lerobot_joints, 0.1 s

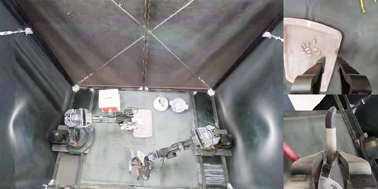R joints 17 20 24 -1 -16 -55, -167 72 102, -27 83 -48, 44 55 71, 19. L joints 14 15 19 0 47 -91, 79 63 54, 5 -17 -98, -24 96 -18, 20. Camera -215 21 1247, 44 -1 -90, 2 -100 2
{"right_j1.pos": 17.4, "right_j2.pos": 20.1, "right_j3.pos": 24.2, "right_j4.pos": -0.5, "right_j5.pos": -15.7, "right_j6.pos": -55.0, "right_grip.pos": 29, "left_j1.pos": 14.2, "left_j2.pos": 15.0, "left_j3.pos": 19.0, "left_j4.pos": -0.3, "left_j5.pos": 47.1, "left_j6.pos": -91.4, "left_grip.pos": 31}

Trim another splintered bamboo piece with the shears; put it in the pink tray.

{"right_j1.pos": 17.4, "right_j2.pos": 20.1, "right_j3.pos": 24.2, "right_j4.pos": -0.5, "right_j5.pos": -15.7, "right_j6.pos": -55.0, "right_grip.pos": 0, "left_j1.pos": 10.0, "left_j2.pos": 14.8, "left_j3.pos": 19.6, "left_j4.pos": 1.1, "left_j5.pos": 57.5, "left_j6.pos": -121.0, "left_grip.pos": 33}
